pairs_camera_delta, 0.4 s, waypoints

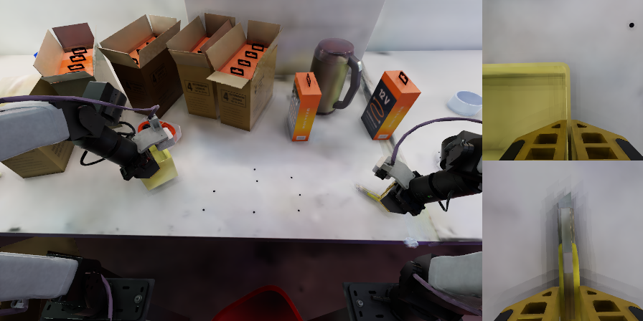R 369 100 584, -29 35 89, 69 -57 45, 13. L -214 20 567, 36 38 85, 57 63 -53, 2. Camera 546, -2 -62 -78

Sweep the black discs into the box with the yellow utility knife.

R: position x=-5 y=-17 z=-17 rotation rx=+0.8 ry=+0.3 rz=-0.4 grip=-13 | L: position x=+33 y=+28 z=-49 rotation rx=+1.0 ry=+3.8 rz=+4.5 grip=-2
